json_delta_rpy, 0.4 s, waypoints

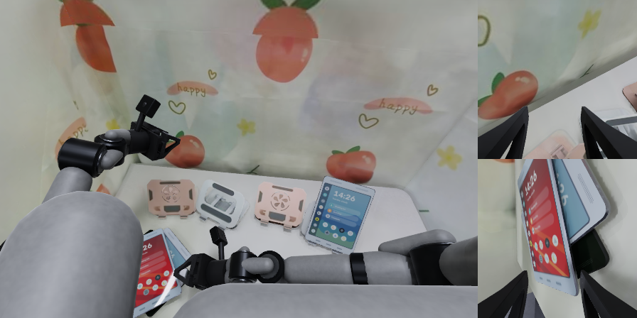R 276 205 53, 12 86 -49, 6 -50 -86, 45. L 565 261 257, 70 -51 -49, -59 -81 0, 47. Base. Camera 66 65 675, 71 1 -71, 1 -100 0

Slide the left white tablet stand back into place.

{"right": {"position": {"x": -7.2, "y": -33.5, "z": 57.6}, "rotation": {"roll": 4.0, "pitch": -2.6, "yaw": 1.1}}, "left": {"position": {"x": -0.1, "y": 0.0, "z": -1.1}, "rotation": {"roll": 0.3, "pitch": 0.2, "yaw": 0.5}}, "base": {"forward": -0.2, "left": 0.1, "turn_left": 0.0}}
